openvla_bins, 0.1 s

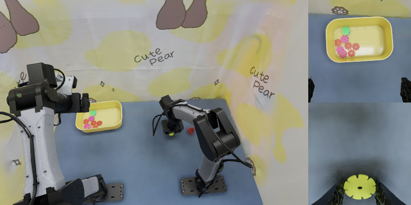R 92 158 891, 0 55 83, 98 -15 10, 35. L -300 10 632, -3 8 100, 100 -7 3, 94. Camera 841, 0 -56 -83

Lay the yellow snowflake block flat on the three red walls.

128 125 127 130 128 128 74 128 128 128 128 128 128 255
